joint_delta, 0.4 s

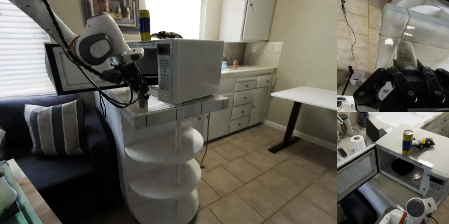R joints -6 -7 -3 -145 -4 166 2, 556 -86 69, 45 -7 -89, 15 99 0, 44. Camera 59 -628 271, 73 58 -36, 62 -78 -1

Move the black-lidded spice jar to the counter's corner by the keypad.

R492505496485490527509460
